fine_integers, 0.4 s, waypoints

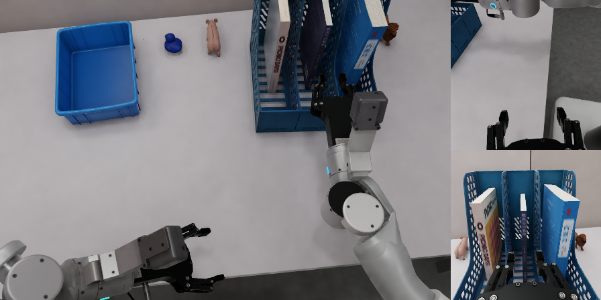R 592 -208 180, 99 -12 0, -12 -99 2, 30. L 321 51 124, 14 -83 -54, -99 -17 0, 70. Camera 207 40 750, 43 -6 -90, -13 -99 0
59194,-20793,18020,21504,-1060,21564,2978,32088,5122,12381,17731,-14979,9693,6975

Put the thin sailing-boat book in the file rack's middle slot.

56686,-20343,18231,21539,-994,21567,2996,32064,5107,12368,17728,-14975,9687,6992
